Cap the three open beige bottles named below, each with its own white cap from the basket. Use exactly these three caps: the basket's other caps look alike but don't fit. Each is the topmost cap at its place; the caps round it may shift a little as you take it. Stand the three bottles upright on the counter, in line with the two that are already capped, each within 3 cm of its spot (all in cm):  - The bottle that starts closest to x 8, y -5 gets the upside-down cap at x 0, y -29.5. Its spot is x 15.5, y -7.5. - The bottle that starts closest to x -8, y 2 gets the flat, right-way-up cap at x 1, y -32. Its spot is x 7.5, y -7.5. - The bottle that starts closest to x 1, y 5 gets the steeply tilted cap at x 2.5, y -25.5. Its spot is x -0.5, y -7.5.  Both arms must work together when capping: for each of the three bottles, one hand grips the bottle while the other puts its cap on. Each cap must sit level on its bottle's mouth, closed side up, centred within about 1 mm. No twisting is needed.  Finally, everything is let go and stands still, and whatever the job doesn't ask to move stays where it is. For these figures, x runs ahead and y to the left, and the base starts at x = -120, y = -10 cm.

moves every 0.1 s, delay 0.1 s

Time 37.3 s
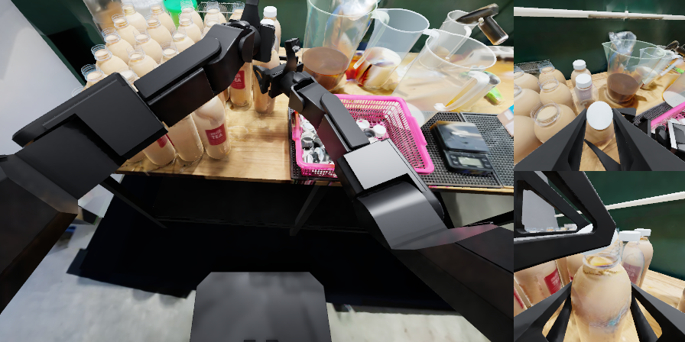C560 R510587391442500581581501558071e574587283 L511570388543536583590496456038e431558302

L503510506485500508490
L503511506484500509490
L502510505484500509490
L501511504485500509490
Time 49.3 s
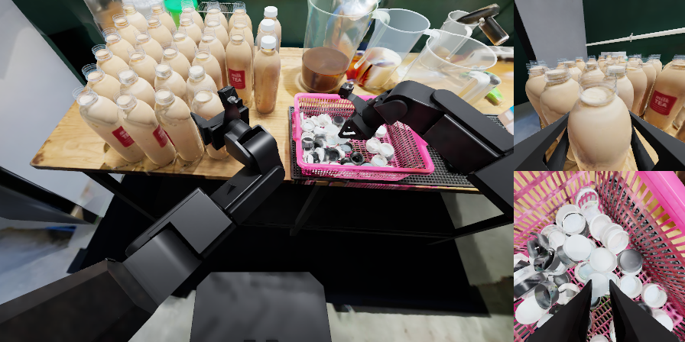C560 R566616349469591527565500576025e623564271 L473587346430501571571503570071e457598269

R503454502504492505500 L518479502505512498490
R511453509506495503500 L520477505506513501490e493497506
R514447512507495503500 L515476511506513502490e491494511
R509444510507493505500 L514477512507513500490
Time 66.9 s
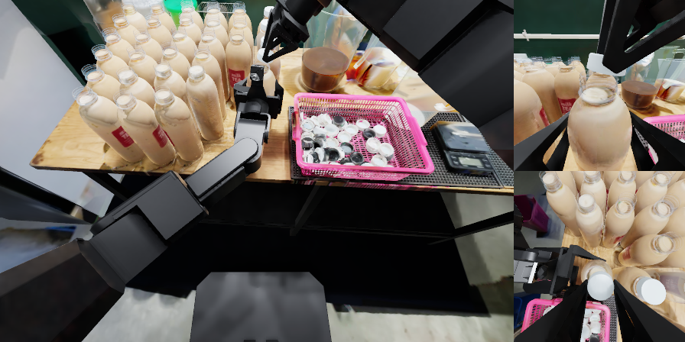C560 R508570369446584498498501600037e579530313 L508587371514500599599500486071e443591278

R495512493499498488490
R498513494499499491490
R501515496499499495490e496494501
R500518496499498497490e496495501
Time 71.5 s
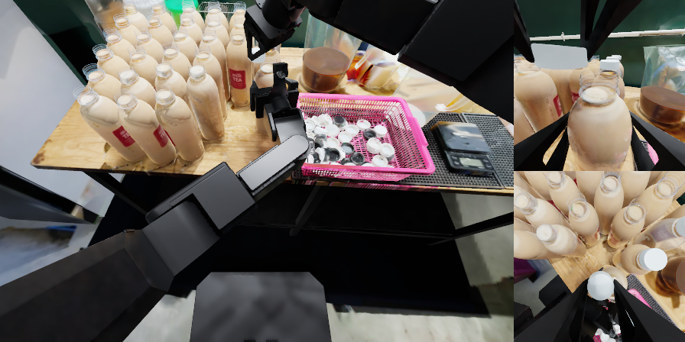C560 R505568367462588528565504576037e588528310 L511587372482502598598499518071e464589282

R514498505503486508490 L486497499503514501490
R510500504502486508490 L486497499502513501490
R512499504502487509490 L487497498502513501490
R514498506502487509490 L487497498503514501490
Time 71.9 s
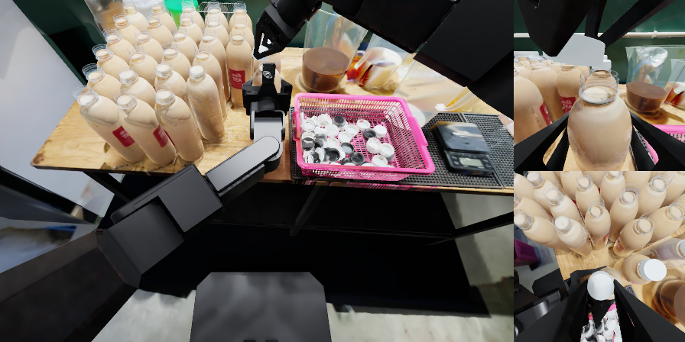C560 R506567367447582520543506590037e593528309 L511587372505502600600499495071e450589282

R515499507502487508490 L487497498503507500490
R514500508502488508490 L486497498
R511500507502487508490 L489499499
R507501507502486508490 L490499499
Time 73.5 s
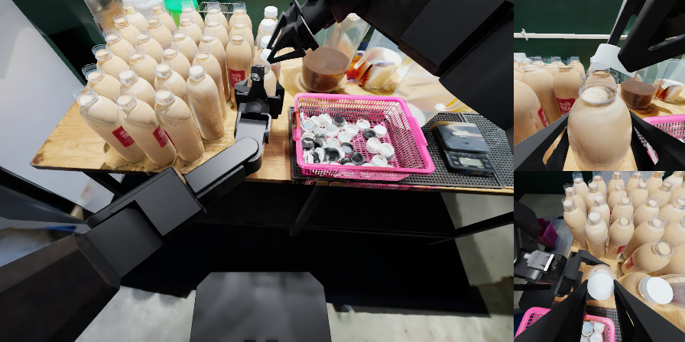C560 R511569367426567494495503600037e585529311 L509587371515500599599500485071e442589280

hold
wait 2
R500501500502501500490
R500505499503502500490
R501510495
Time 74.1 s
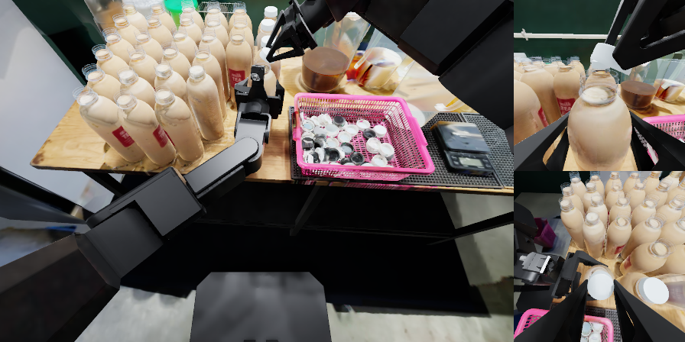C560 R510568368426567497497501600037e585529311 L509587371515500599599500485071e442589280

R505516495
R509520498
R507516498
R503513499498501497490
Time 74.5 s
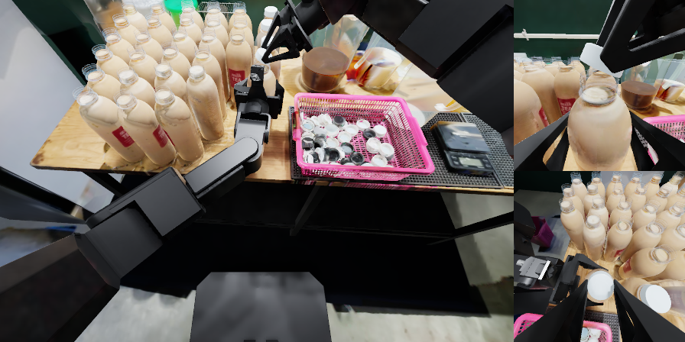C560 R508569367425566498496498600037e586531311 L508587371514500599599500486071e442589280

R500511499498501495490
R501509499498501497490
R501509498
R501510498
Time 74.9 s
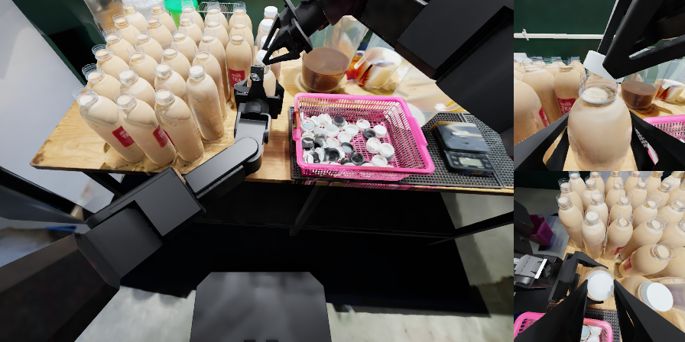C560 R508570368427568498497499600037e585531311 L508587371514500599599500486071e442589280

R501509498
R501509498
R501507499
R501506499
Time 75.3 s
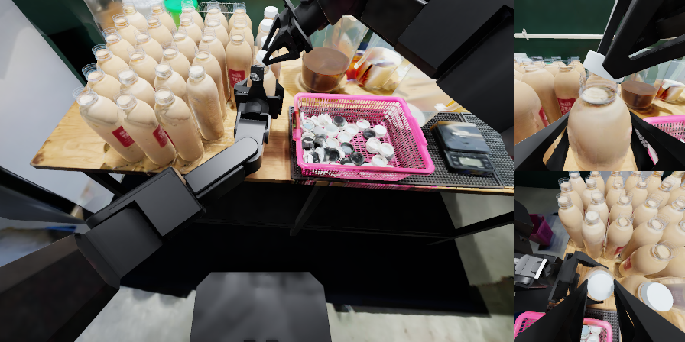C560 R508570368427569498496499600037e585531311 L508587371514500599599500486071e442589280

R501506499
R501506499
R501506499
R501506499
R500505499
R500505499
R501506499
R501506499
R500505499
R500505499
R500505499
R500504498
R500504499
R497505498500500493490
R494505498500500487490
R492505497501499483490
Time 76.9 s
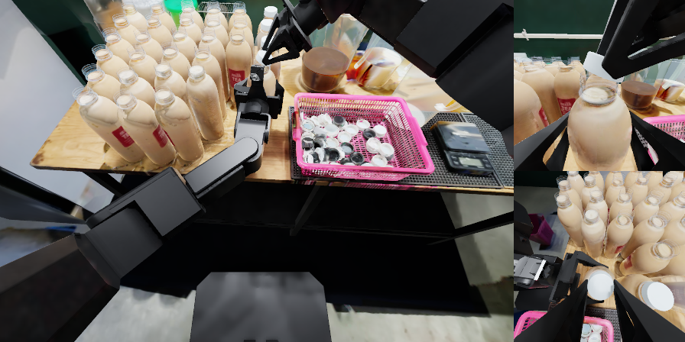C560 R508570368431572498498500600037e584529311 L508587371514500599599500486071e442589280

R492505497501499483490
R494505497501499484490
R495505498501499485490
R499503498501499489490
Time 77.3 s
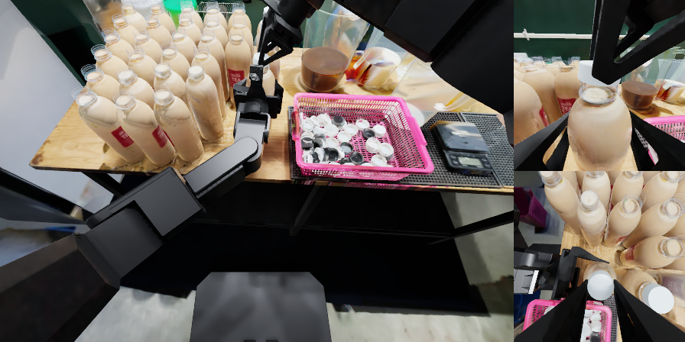C559 R503574366450587498497500600037e575526312 L504589370513500599599499487071e439591278

R501503499500500492490
R502503499500500496490
R501502499
R501502499
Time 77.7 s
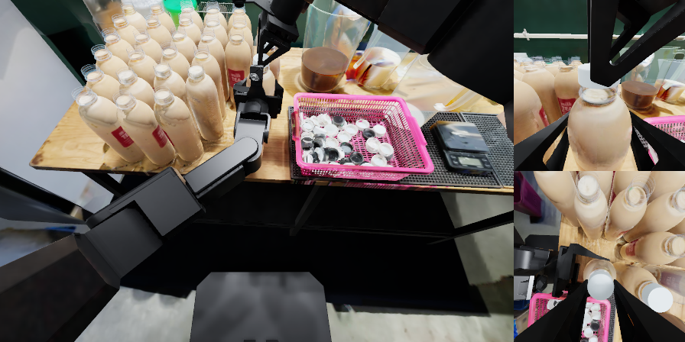C559 R503574366459591499497499600037e572523313 L504589370513500599599500487071e439591278

R501502499
R500502499
R500502499
R500502499
R500502499
hold
R500502499
hold
R500502499
R500502499
R501505500
R502508500
R502507500499510500490 L499500500500496500490
R502507500499520499490 L499500500500491500490
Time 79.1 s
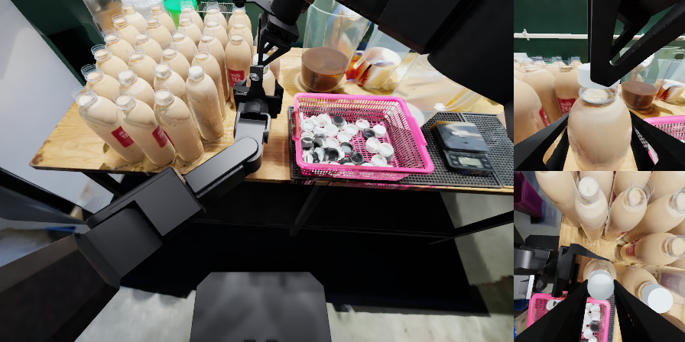C559 R502574366458591500499499600037e573524312 L504589370512500599599499488071e440591278

R506507497499526501490 L504500499500488501490
R511506496500529501490 L510500498500487500490
R511504496500530501490 L510501497500487500490
R510502497501530500490 L509503498499486500490
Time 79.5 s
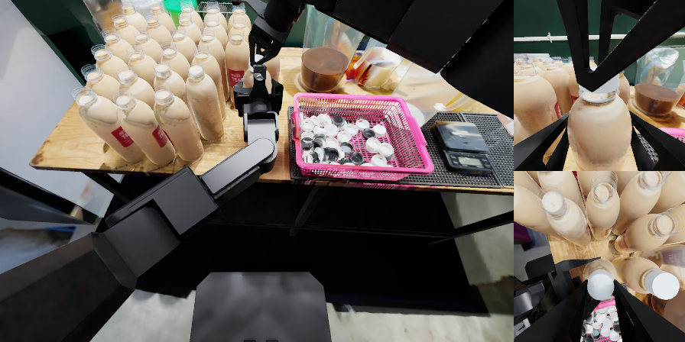C559 R500575366462591515538501592037e579528311 L501589370493499600600500507071e448592279

R509502499501529501490 L509503499499487500490
R509501499501528501490 L508503500499487500490
R508501499501524501490 L508503500498489500490
R506500500501519501490 L507502500498491500490
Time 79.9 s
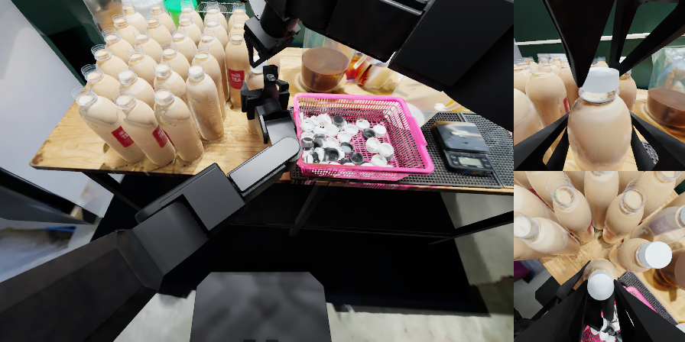C559 R502575366472591530573500569037e581532310 L502589369473499596596500527071e459592280

R503500500500509501490 L505502500499495500490
R502500501 L504502500
R503500501 L504502500
R503500501 L504502500
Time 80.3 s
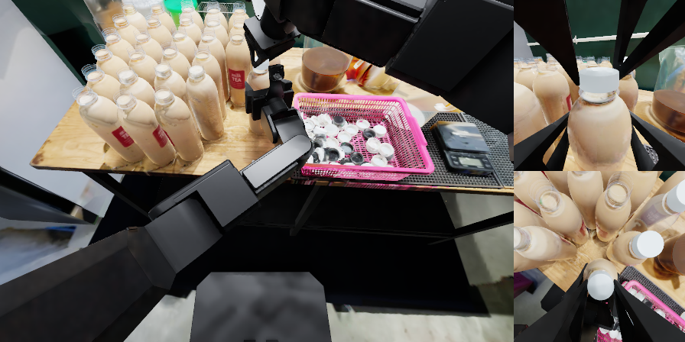C560 R507573368476591533581500559037e584531311 L506587371468499595595500532071e468589283

R503500501 L504502500
R503500501 L503502500
R503500501 L503501500
R502500501 L502501500
L502501500
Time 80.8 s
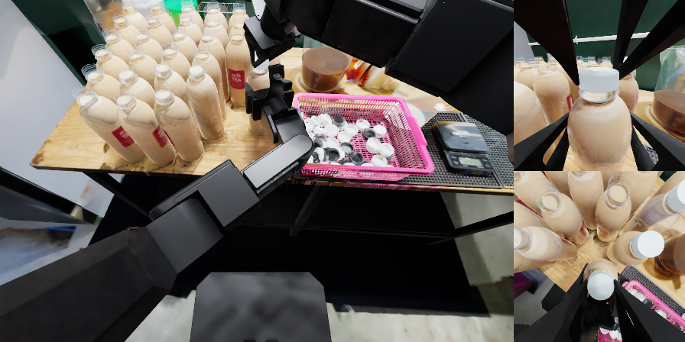C560 R507573368475591533581501559037e584531311 L506587371467499594594500533071e468589283

R502501500 L502501500
R502501500 L502501500
L502501500
hold
R501500500500501500520 L501501500500501500522
R501500500500501500520 L501501500500501500522
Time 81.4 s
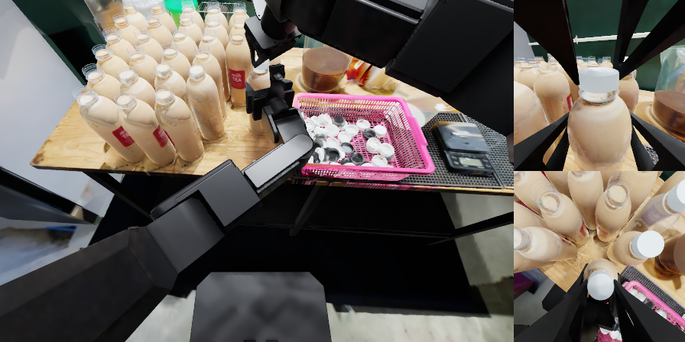C560 R507573368475591533581501559038e585531311 L506587371467499594594500533072e468588283

R501500500501500500515 L500500500500500500518
R500497501 L496501500
R500497501 L495501501
R499497500 L496501501
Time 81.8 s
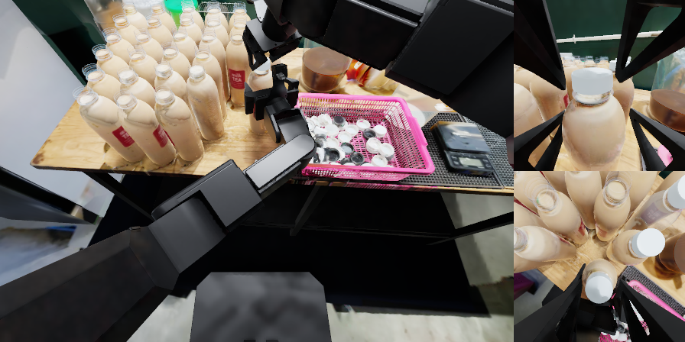C560 R507574368475591533581501558055e585532311 L508587371469500595595500531090e469588283

R499497500 L496501501
R499489500 L500501493
R500481500 L502501485
R487475499502497502506 L509500475
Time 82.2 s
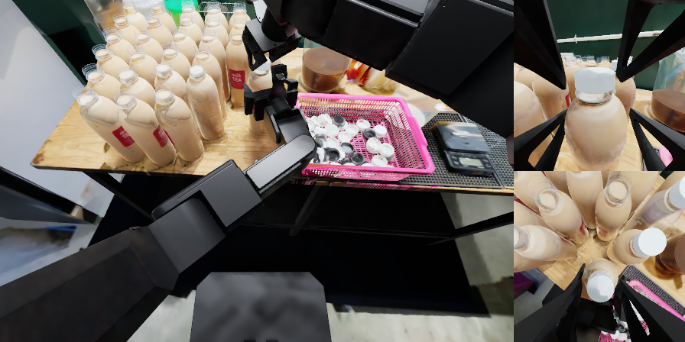C560 R507574367476591532581501558055e585531311 L508587370467500594594500533090e469589283

R475470499505495504506 L511500468
R457480494506491505500e480488507 L507506462499507499500
R440488489507487507500e470496508 L502507460499511500500e473523472
R434492485507486506500 L491504462500515500500e458525466
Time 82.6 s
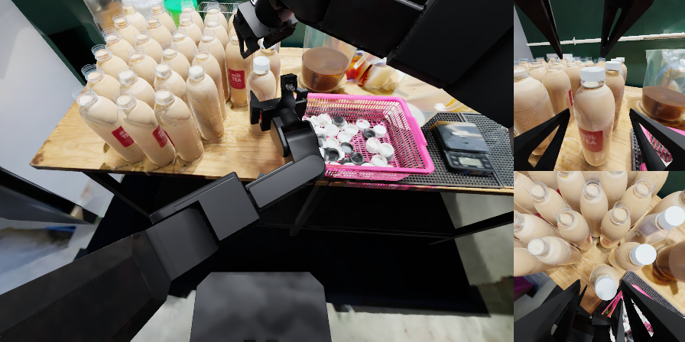C560 R500566368469588537578501563060e582528312 L512585359472498596596501528090e466591280

R438498486506487506500 L486509463497516497500
R448500490505490505500 L481500465500517498500
R458504493503493504500 L485498465501519498500
R468507494502494503500 L488498462501519498500
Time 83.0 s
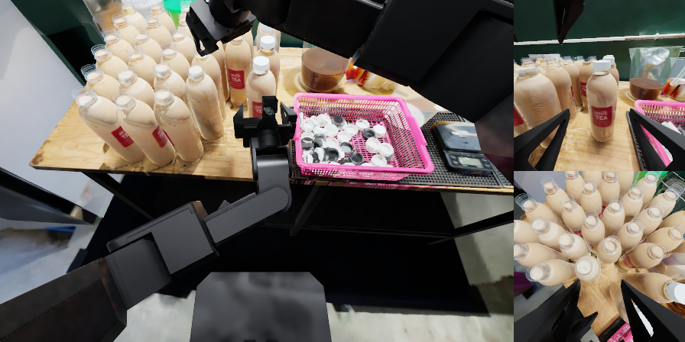C559 R475564362455580539565500576060e568530313 L503589345494499600600502506090e444599268

R476508495501496502500 L487500462499518498500
R486507498 L487498463499518498500
R491506498 L486497463500518499500
R493505498 L487499466500516499500e455491473
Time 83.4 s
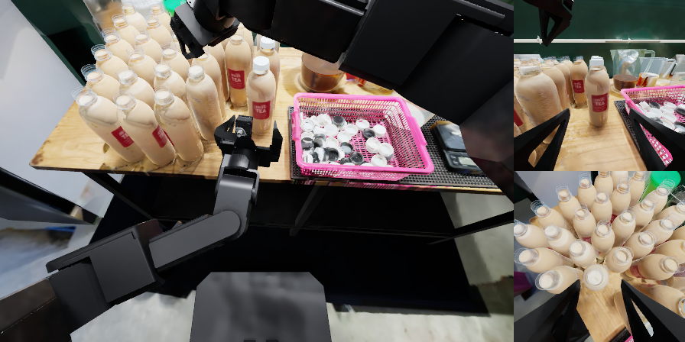C559 R469565361451578539562499578060e564532313 L499589333521499598598501479090e424598260

R493505498 L488500470500514499500e461490476
R493505498 L490500479499509499500
R493505498 L491497486500506500500
R495504498 L496498492500503499500
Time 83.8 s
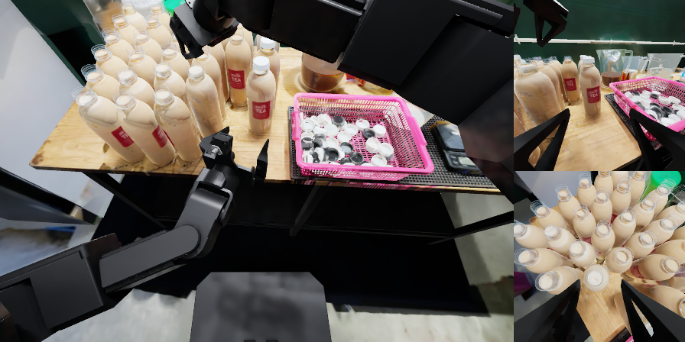C559 R468565361451578539562500578060e564532313 L496589323538499593593501462090e410593253

R498503499 L497499495
L498501496
L498501496
L498501496
L498501496
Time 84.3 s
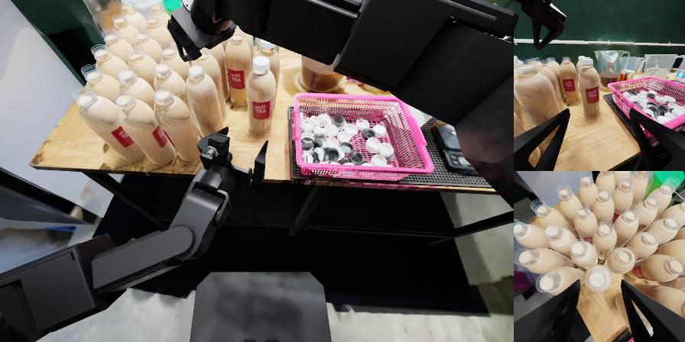C559 R467566360451578538562500579060e563532313 L496588322539499592592501461090e408592253

L498501498
hold
hold
hold
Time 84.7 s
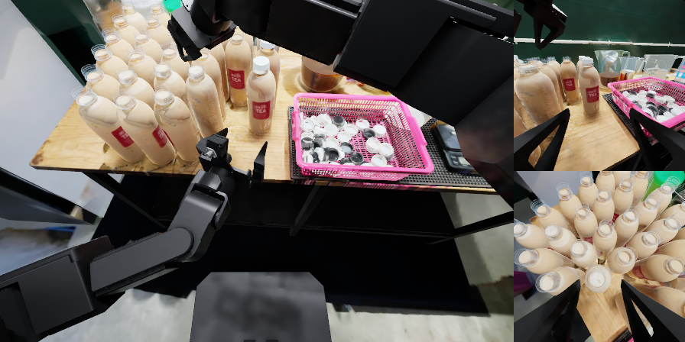C559 R467566360451578538562500579060e563533313 L495588322539499592592501461090e408593252

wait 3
R496510498
R493520497
R494526496
R497524499498500500500
R500514503
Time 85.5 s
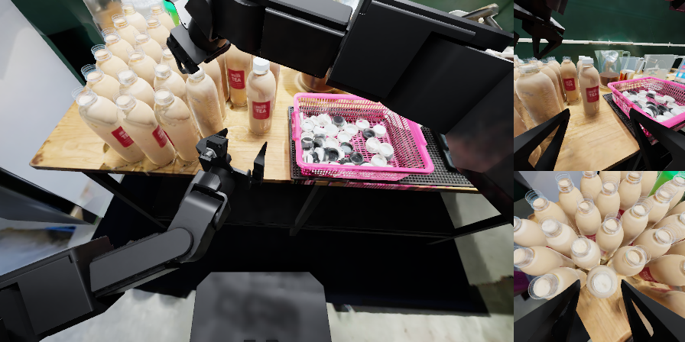C559 R465573359451578538561500579060e561536313 L495588322539499592592501461090e408593252

R501509503
R500504501
hold
hold
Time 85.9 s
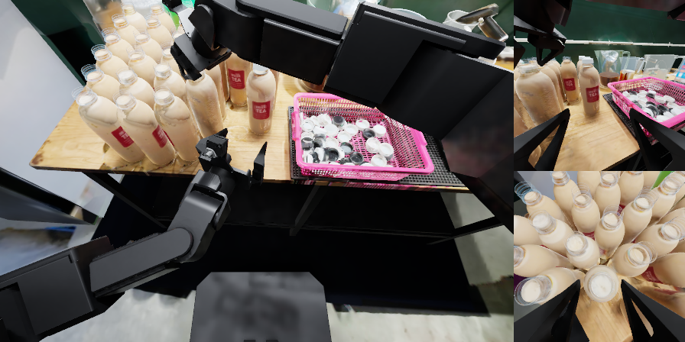C559 R465576360451579538562501579060e560538312 L495588322539499592592501461090e408593252

hold
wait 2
R500500501500500500460
R500500501500500500460
R500500500500500500473
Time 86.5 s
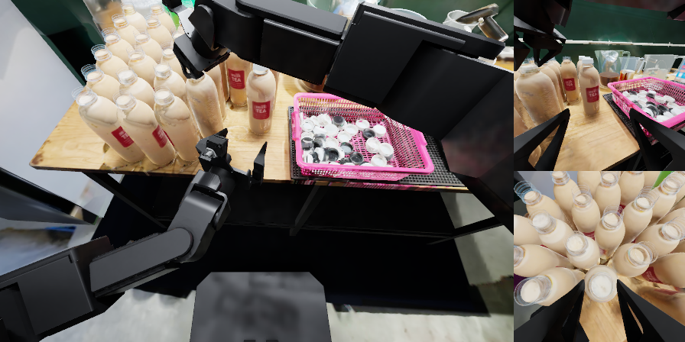C559 R465576360451579538562501579040e560538312 L495588322539499592592501461090e408593252

R500499500500500500488
R500499500500500500488
R500499500500500500488
R499488500
R499477500
R504481497
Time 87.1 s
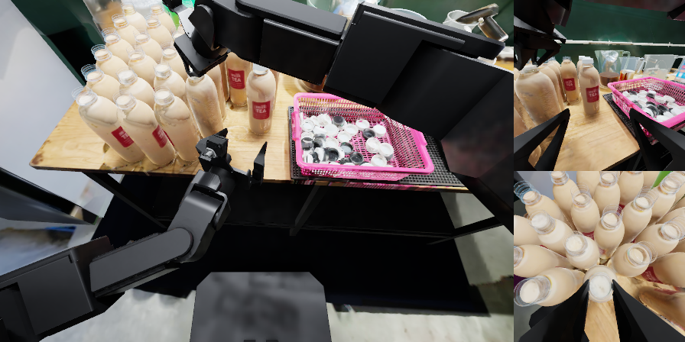C559 R465576360452579537562501578032e560538312 L495588322539499592592501461090e408593252

R507483497
R514483493502498501490
R522483492502499502490
R531482492503500503490e537504495
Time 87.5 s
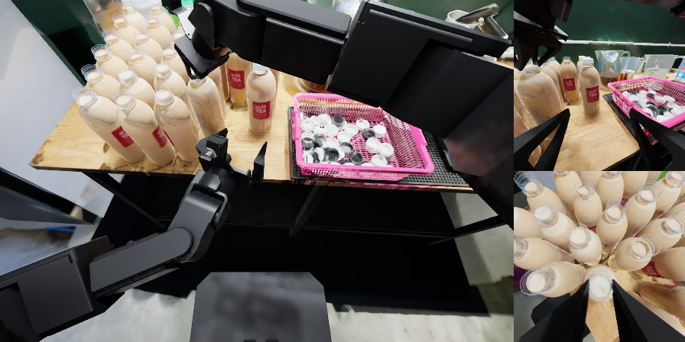C559 R468576357454581536561500579032e563537312 L495588322539499592592501461090e408593252

R535482490503499503490
R538480485503499504490
R543479483503499503490
R542480485503499503490
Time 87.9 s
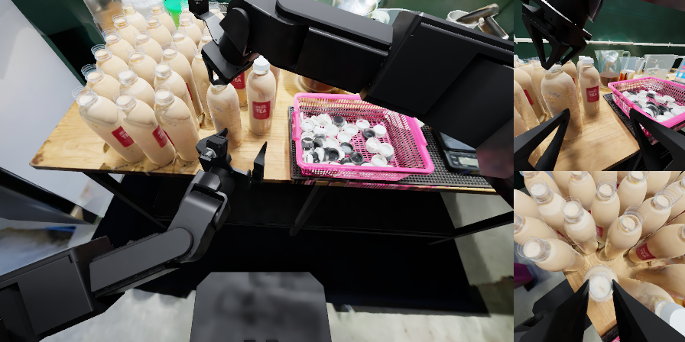C560 R485574353454582535562501579032e580538311 L499586323540499592592501460090e411590254

R538479488503500503490
R529481493504499503490
R525483495504499504490e528505487
R520484500503500504490e522505489
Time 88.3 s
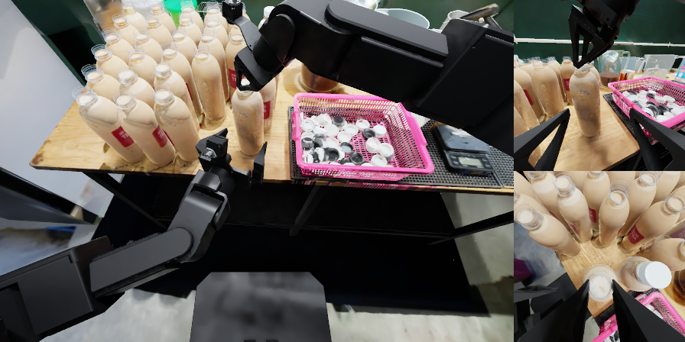C560 R498574349455582535562501579032e593538306 L499586323540499592592501460090e411590254

R516484501503500504490
R510487503504500502490
R507491503504501502490
R504495503503500502490
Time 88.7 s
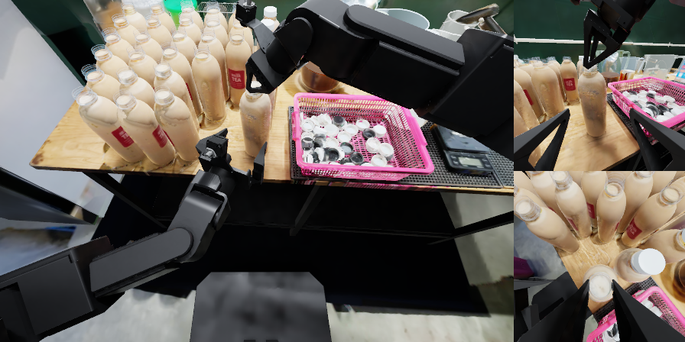C560 R502574348453581534561502579032e598541304 L499586323540499592592501460090e411590254

R504499502503500502490
R505502503
R506504503
R507504503
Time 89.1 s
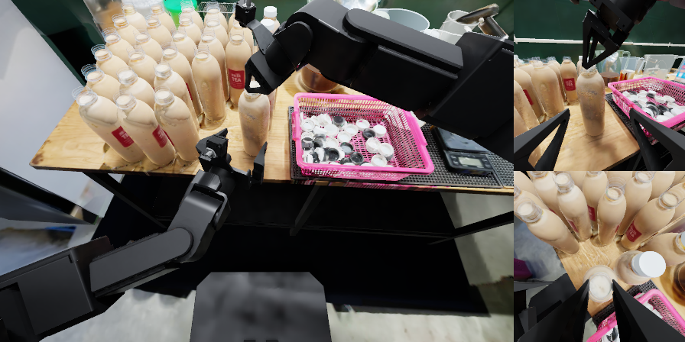C559 R498576347451580536560501580032e594543302 L495588322539499592592501461090e408593252

R507505502
R507504502500502500530 L500500501
R507504501500501500530 L499501503500502500500
R514500495500501500522 L498500505500503500500
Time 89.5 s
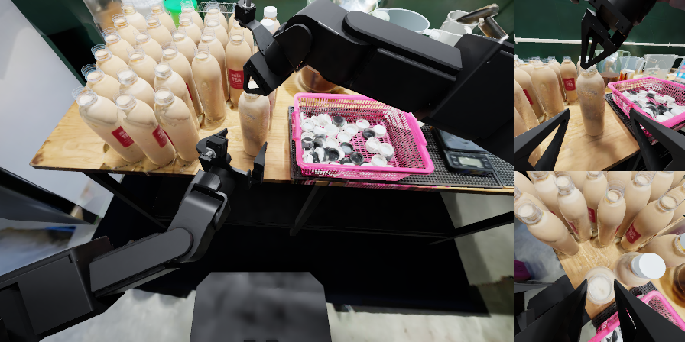C559 R498576347451579537560500580048e595544302 L496589321540500592592500460090e407592252

R522496491 L495499508501503501500
R534494486498504501486 L496498510501503501500
R540493483497506502486 L496497511501503501500
R543499487494511505492 L496494514502503500500
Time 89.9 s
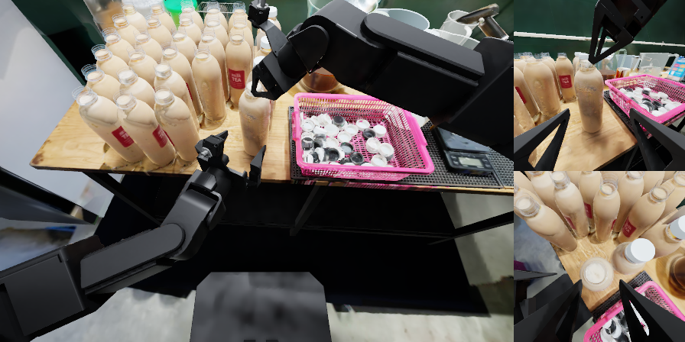C560 R509573346452579538564501577050e604542300 L498588323546502589589498454090e408588253

R543507493491516507500e531518472 L495494516503503501500
R542512498490518507500e525521473 L494497515503503502500
R539513499490518507500 L494497515503503502500
R540510501490518507500 L494497515502502501500
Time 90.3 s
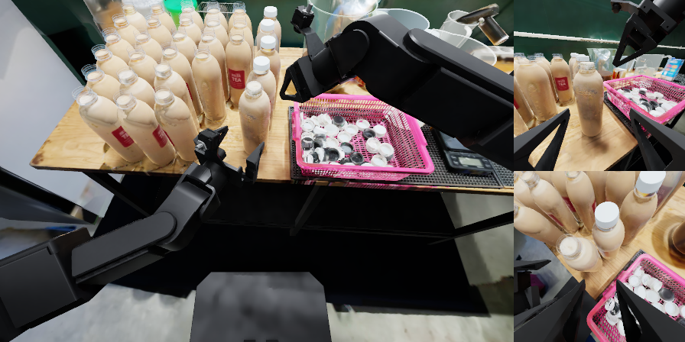C560 R523577344454580539578516560045e614548291 L498588325551501586586498449090e404585255

R541510502490518507500 L494496516502502501500
R542511502491519507500 L495497515502503502500
R541512502490519507500 L494497516502503502500
R541512502490519507500 L494497516502502501500
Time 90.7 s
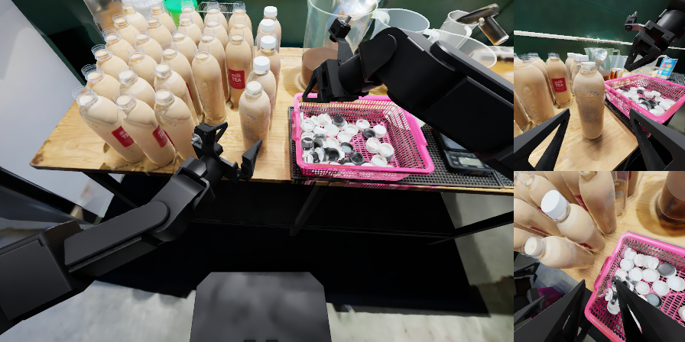C560 R537581345455580539588532535045e620552283 L497588328556501583583498444090e402582257

R542512504491519506500 L494496516503502501500
R541519505490519506500 L494497515502503502500
R540524506489520506500e507517479 L493497516502503502500
R531534506489519505500e499524482 L493496516502502501500
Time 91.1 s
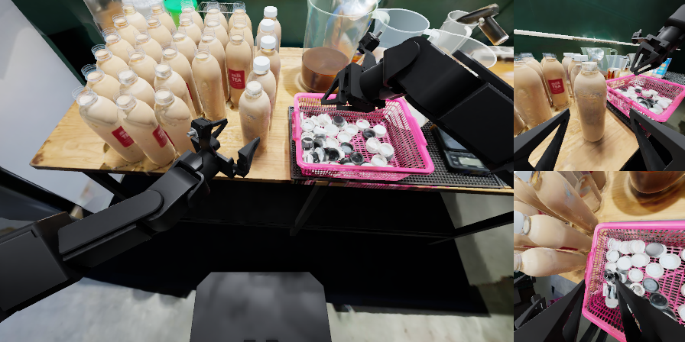C560 R549587347456581539589544508045e623557276 L496588330561501580580498439090e400579258

R521541506491518506500 L494497515
R505544505493513505500 L496496512502500502500
R496542502493509505500 L497496511502501501500
R497524502496505503500 L497496510
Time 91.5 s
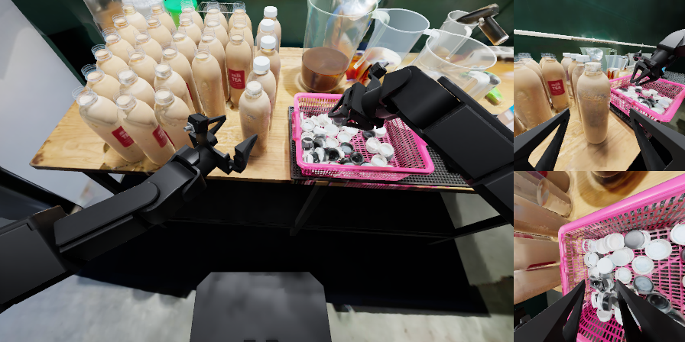C560 R555602349460582540586549485045e621566271 L495588332563501578578498437090e399578259

R502509501498502501500 L496497510
R504500501 L497496508
R504499501 L497495508
R504499501 L497496508
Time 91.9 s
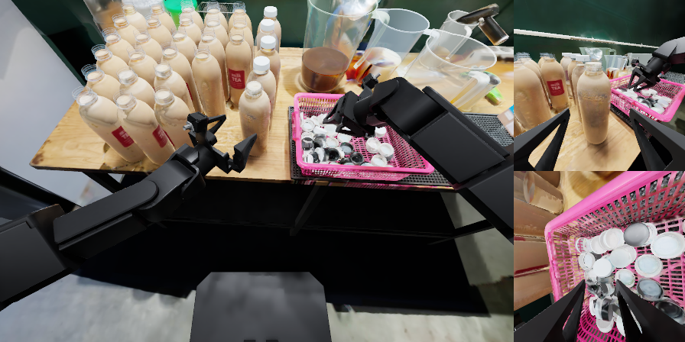C560 R554606349460583538585550481045e619569271 L495588333563501578578498437090e398577260

R504499501 L498497506
R504499501 L499499503
R503499501
hold
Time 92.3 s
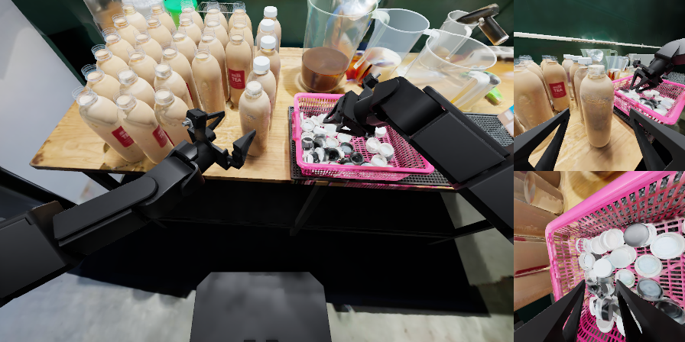C560 R554606349459583539584550481045e619569271 L495587335563500578578499437090e398576260

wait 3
R501507501499502501500
R500513501498503501500
R499512500
R495510497
R492505497
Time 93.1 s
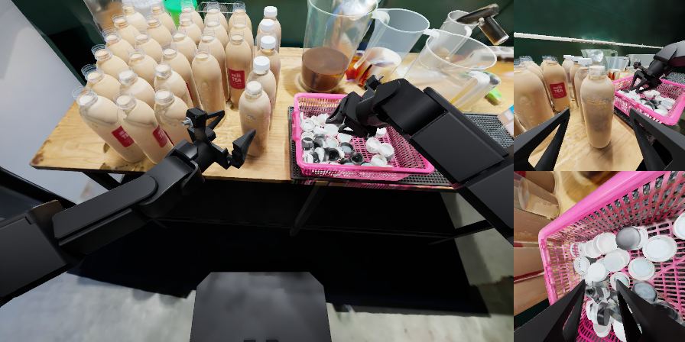C560 R557608350461583539584550478045e619569271 L494587335563500578578499437090e398576261

R492504497
R492504497
R492504497
R494503498
